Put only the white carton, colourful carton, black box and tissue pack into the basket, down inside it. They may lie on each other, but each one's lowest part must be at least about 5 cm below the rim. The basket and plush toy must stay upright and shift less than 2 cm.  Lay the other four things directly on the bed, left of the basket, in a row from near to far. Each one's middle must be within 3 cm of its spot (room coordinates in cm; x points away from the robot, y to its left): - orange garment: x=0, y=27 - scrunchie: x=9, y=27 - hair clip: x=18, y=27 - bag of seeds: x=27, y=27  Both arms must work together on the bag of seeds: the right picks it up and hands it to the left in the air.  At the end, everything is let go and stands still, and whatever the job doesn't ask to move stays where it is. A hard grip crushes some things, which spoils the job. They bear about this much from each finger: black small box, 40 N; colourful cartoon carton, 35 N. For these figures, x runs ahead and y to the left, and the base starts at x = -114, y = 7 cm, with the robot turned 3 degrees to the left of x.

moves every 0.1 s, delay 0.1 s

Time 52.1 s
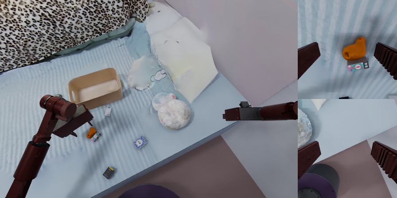C560 R598649313500594535600500502076e635631225 L419684306500600500573500568082e403638223 E500560

L513500497499494500500
L503501499
hold
hold
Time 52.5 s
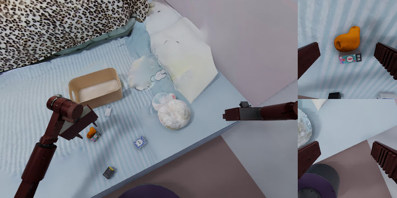C560 R598649313500594535600500502076e635631225 L423685305500600499569501572082e407639221 E500560

hold
L500511500
L500523500501500500500
L499525499
L499522499
L500516499
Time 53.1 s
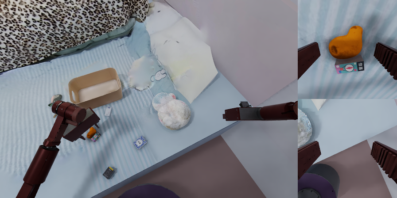C560 R598649313500594535600500502076e635631225 L423694305501600500569500572082e407639219 E500560

L500511499
L500506500500500500494
L500501500500500500494
L500500500500500500488
